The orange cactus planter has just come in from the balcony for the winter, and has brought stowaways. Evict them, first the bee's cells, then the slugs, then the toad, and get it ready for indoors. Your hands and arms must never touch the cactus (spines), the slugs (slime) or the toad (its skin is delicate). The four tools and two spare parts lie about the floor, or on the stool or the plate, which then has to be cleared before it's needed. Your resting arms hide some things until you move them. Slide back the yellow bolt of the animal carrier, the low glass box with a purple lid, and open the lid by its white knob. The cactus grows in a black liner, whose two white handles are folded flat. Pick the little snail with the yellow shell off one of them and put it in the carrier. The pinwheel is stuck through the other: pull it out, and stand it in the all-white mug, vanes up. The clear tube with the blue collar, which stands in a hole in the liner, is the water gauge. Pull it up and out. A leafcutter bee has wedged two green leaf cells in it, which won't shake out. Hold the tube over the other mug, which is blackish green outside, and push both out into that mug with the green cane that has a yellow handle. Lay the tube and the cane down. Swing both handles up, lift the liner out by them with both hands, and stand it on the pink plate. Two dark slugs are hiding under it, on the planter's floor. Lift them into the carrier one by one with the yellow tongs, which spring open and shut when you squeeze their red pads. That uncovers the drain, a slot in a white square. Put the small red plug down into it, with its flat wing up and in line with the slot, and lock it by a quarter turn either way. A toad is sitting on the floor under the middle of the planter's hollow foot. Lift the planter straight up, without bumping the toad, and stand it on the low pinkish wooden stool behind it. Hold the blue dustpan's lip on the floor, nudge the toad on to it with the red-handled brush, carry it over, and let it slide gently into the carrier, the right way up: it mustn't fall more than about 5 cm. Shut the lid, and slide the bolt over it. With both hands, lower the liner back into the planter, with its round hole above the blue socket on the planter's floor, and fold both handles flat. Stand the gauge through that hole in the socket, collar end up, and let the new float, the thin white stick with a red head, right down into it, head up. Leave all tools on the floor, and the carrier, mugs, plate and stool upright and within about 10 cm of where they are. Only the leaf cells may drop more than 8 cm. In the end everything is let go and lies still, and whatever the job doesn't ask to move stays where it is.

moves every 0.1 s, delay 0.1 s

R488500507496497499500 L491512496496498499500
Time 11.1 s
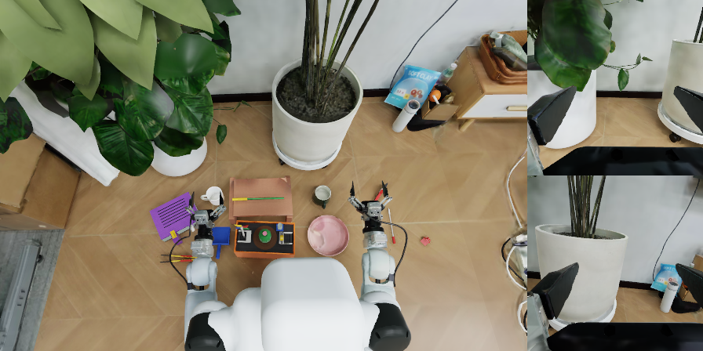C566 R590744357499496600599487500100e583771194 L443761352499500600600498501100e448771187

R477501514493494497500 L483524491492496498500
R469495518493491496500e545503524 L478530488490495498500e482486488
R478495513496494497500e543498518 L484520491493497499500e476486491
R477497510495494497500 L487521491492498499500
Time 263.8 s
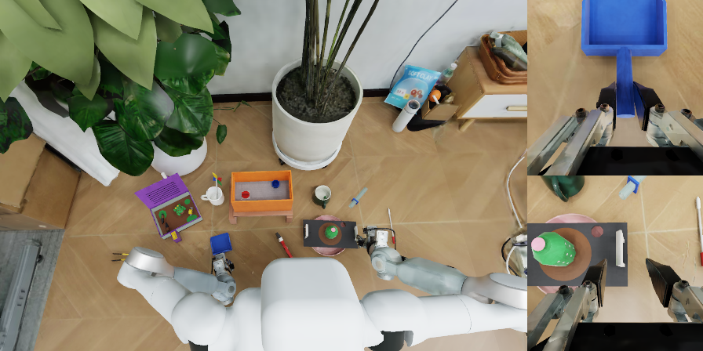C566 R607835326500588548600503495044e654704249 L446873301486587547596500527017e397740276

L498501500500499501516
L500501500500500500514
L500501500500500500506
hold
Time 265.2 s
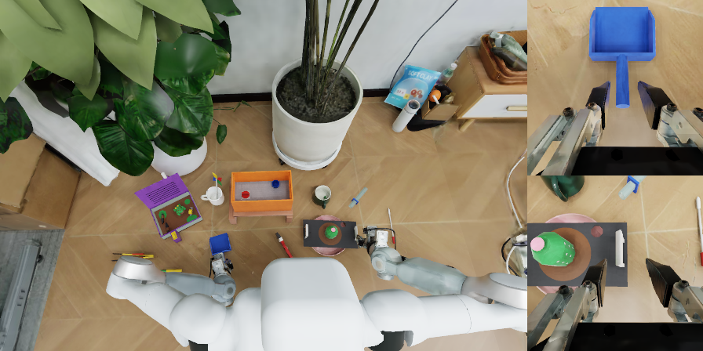C566 R607835327500588548600503495044e654704249 L446863299485587547596501528031e391736268

L502488499e492496486
L501490498e492498484
L501492498
L502492498
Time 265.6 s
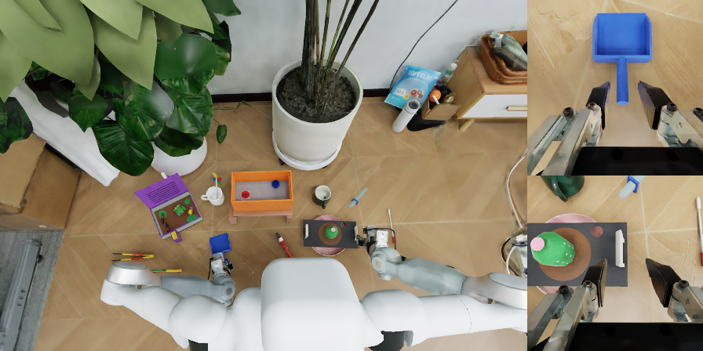C566 R607835327500588548600503495044e654704249 L446859299485587547596501528031e389734264

L501492498
L501492499
L500495500e496499491
L500498500e497500492
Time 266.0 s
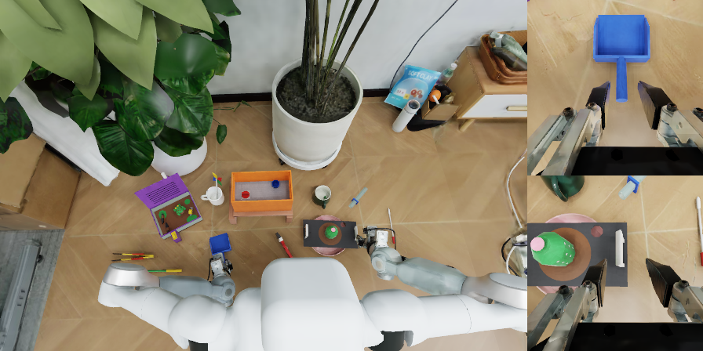C566 R607835327500588548600503495044e654704249 L447856299485587547596501528031e388733263

L500499499
hold
hold
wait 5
L494484514500499500529
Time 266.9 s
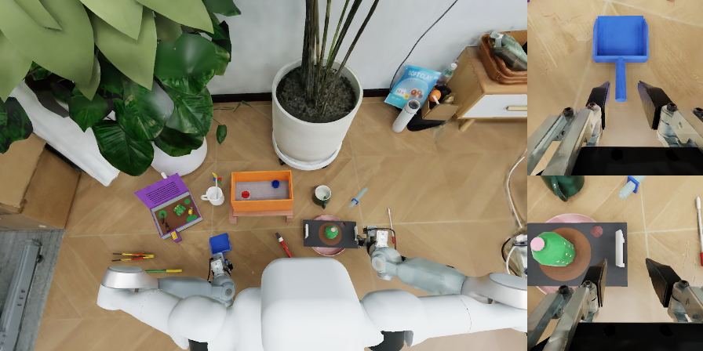C566 R607835327500588548600503495044e654704249 L447856299485587547596501528031e387731261

L488467528499498499529
L487456541501497499522
L489455542501498499508
L489455539500498499500
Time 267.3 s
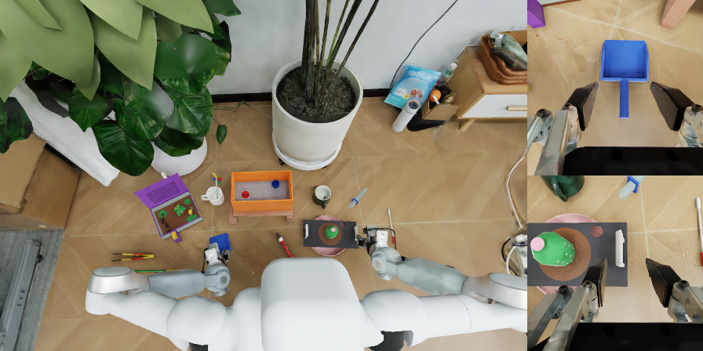C566 R607835327500588548600503495044e654704249 L441842310484588544595502531059e383723257

L488455540e491479484
L488455540501498499500e493483485
L487456539501497499500
L486456541501497499500
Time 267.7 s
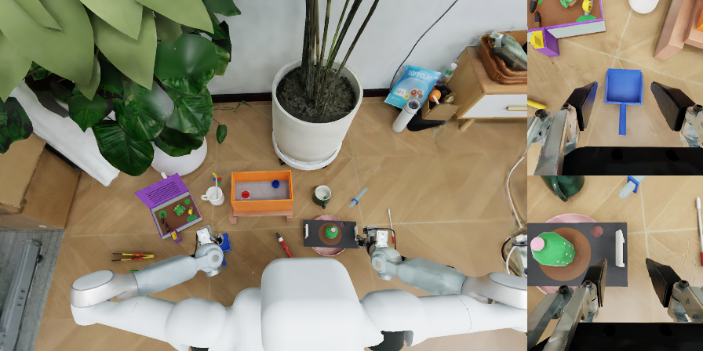C566 R607835327500588548600503495044e654704249 L436826324484589543594501533059e380715253

L485457542501497499500
L480461546501497500500
L476466548501497500500
L475477543501497500500
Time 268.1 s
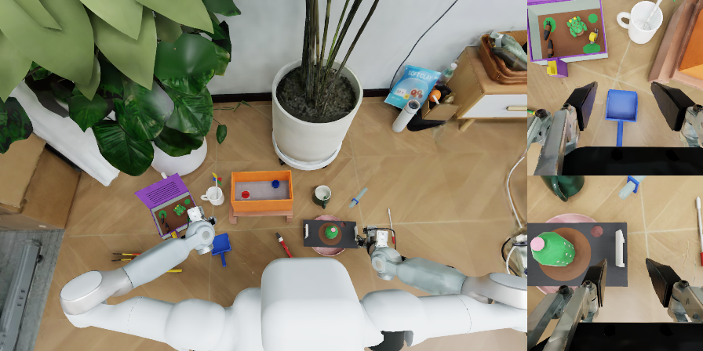C566 R607835327500588548600503495044e654704249 L429811339484590541593500536059e379711253

L477485538
L479490534500498500500
L478493534e503507509
L478496534501498499500e504509510
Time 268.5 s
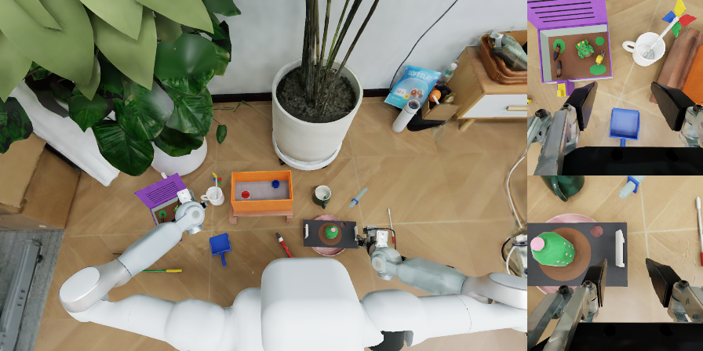C566 R607835326500588548600503495044e654704249 L421806353483590541593501538059e380711256

L477499532500497499500
L485499520
L485499521
L483500526499499499500
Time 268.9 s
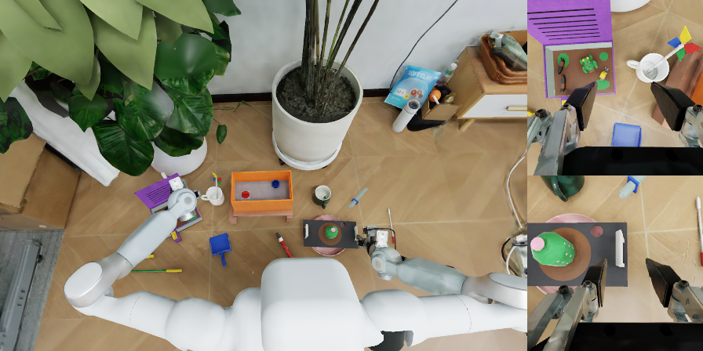C566 R607835326500588548600503495044e654704249 L414806362483590540592500539059e381713259

L476499533500497500500
L484498522
L485499520
L483500525499499499500
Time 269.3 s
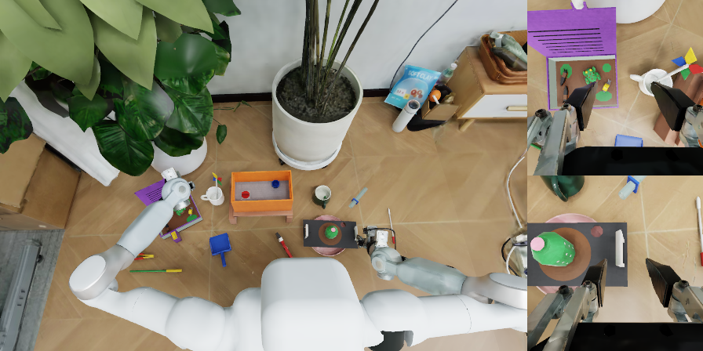C566 R607835326500588548600503495044e654704249 L407806371482590539591500541059e383714264

L476499532
L483498521
L480499517500497500500
L475500519
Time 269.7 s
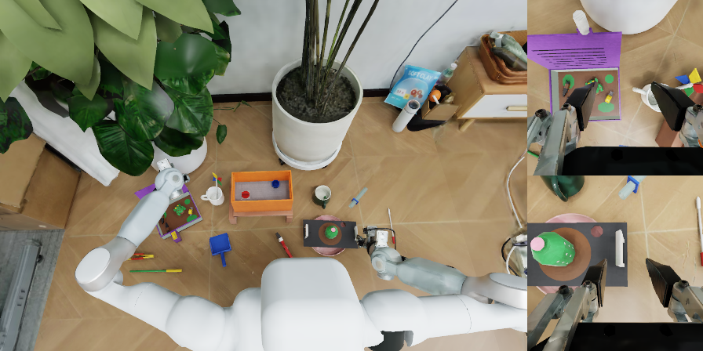C566 R607835326500588548600503495044e654704249 L400806379482591538590500543059e385715269

L470499521
L478499514
L482499509500498500500
L484500507
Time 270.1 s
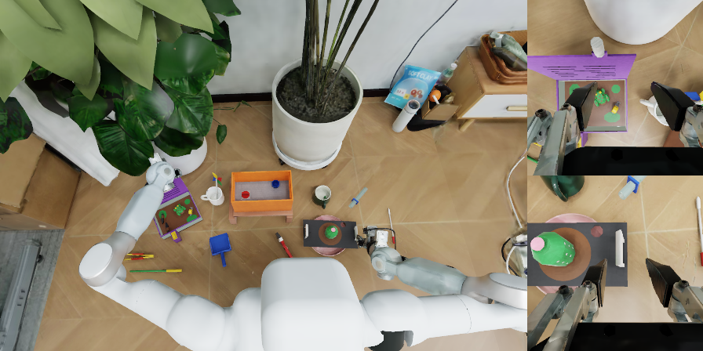C566 R607835326500588548600503495044e654704249 L391806385482591538590500544059e386714272

L482499506e501492505
L485499504500499499500e501490505
L488500503
L490501503
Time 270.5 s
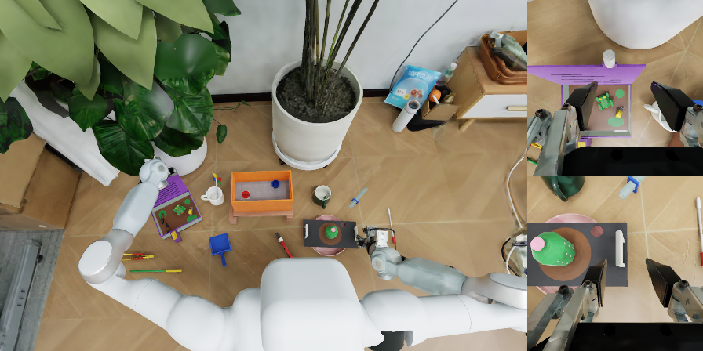C566 R607835326500588548600503495044e654704249 L385806386482591538589499545059e386713273

L493501503
L493500503500499500500
L492500503e502492505
L493500503e502490506
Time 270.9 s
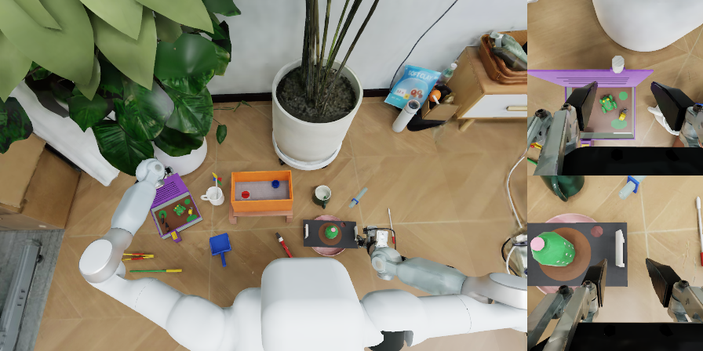C566 R607835326500588548600503495044e654704249 L382806387482591537589499546059e386712274

L495499502
L498500501
hold
hold
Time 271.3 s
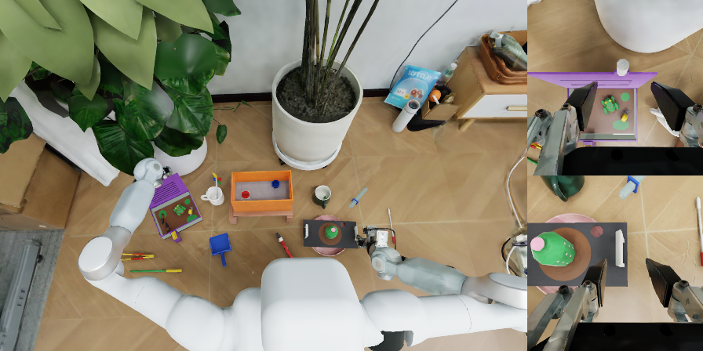C566 R607835326500588548600503495044e654704249 L381806387481591537589500546059e387710275

hold
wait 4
L497513507500500500494
L494526513500500500494
L491531511499499501488
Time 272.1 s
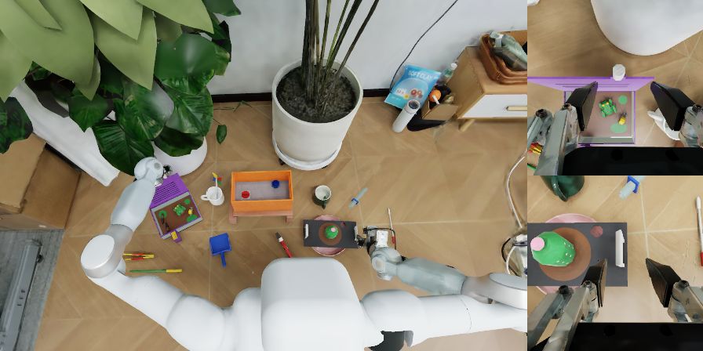C566 R607835326500588548600503495044e654704249 L381810391482591538589498545056e388711278

L489526506499499501490
L491521506499499501493
L494513502e506501509
L497506500e503497505
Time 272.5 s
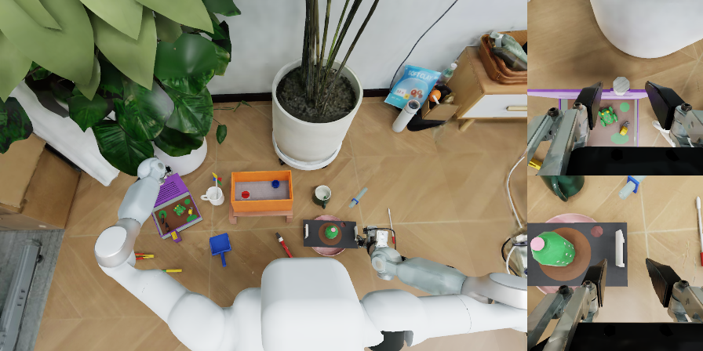C566 R607835326500588548600503495044e654704249 L378819393481591537589500546047e392715283

L497501499500500500494
L499500500500500500494
L499500499500500500488
L499500499500500500488
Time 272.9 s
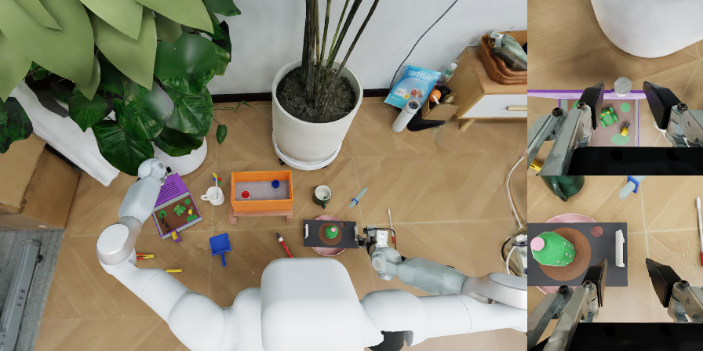C566 R607835326500588548600503495044e654704249 L378819393481591537589500546040e392714284

L499500499500500500488
L499500499500500500488
L499500499500500500488
L499500499500500500488
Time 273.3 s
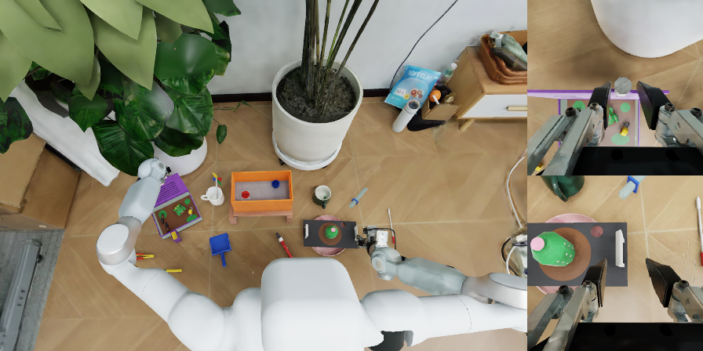C566 R607835326500588548600503495044e654704249 L378819393481591537589500546024e392714284

L500500500500500500488
L500500500500500500489
L500500500500500500491
L501500500500500500491
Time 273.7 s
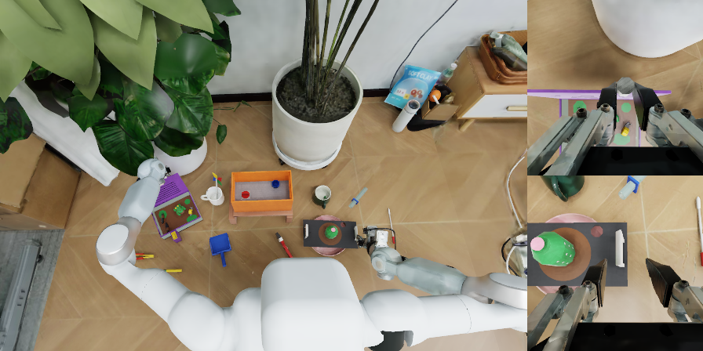C566 R607835326500588548600503495044e654704249 L377819393481591537589500546016e392714284

L501500500500500500494
L501500500500500500495
L507499487504500502504
L514498474508500504500
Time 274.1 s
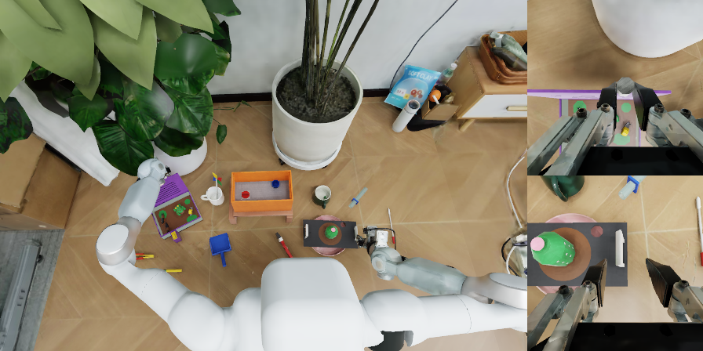C566 R607835326500588548600503495044e654704249 L378818392479590539588500547016e391714281

L517499474506501503500
L522503473506502503500
L521505470508502504500
L519506472506502503500
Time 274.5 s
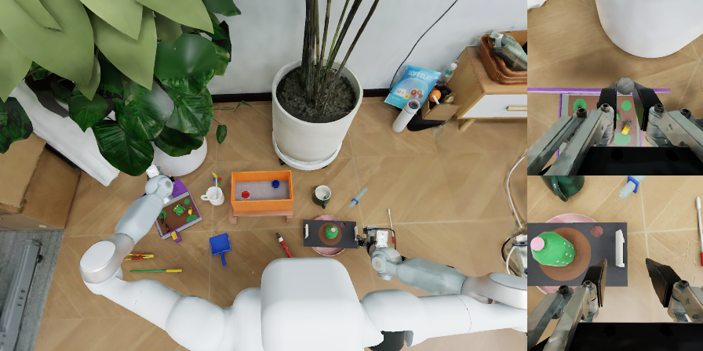C566 R607835326500588548600503495044e654704249 L383818382474583550588500547016e384712269

L519509472506501503500
L520512469508500503500
L519513471505501502500
L518517471505501503500
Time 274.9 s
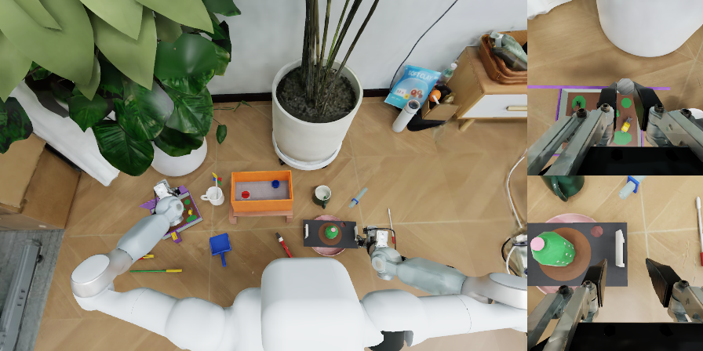C566 R607835326500588548600503495044e654704249 L388820372469575558588500547016e382713261

L518520470507501504500
L518521471505501503500
L517525471504501502500e501514495
L517528471506501503500e503519498
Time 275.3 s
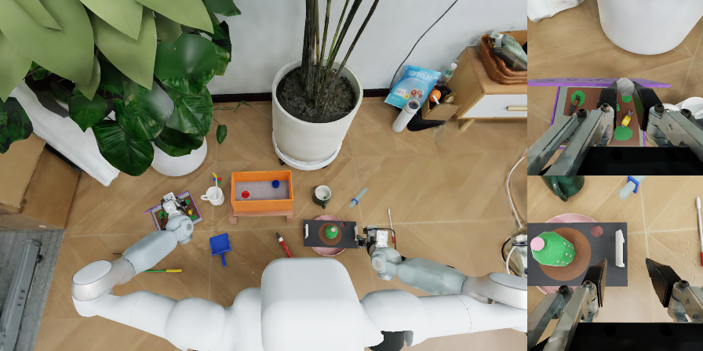C566 R607835326500588548600503495044e654704249 L393825364465565567588500547016e381716259

L516527473504501503500
L515532473503501503500
L513532476506501504500
L512530478505501503500
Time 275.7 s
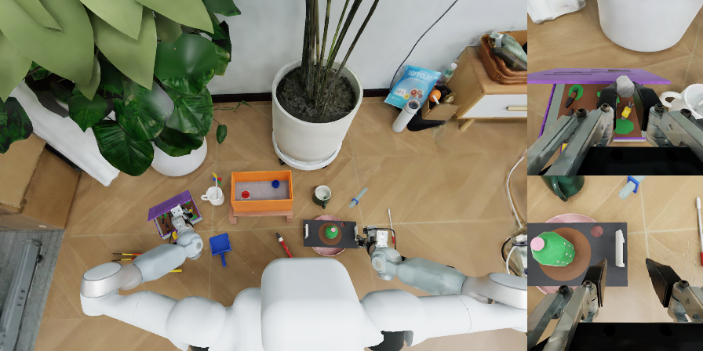C566 R607835326500588548600503495044e654704249 L398834356462556574588499547016e384724259

L510532479505500504500e511532500
L508533482507500505500e515540497
L507532483505500503500
L505532486505500503500
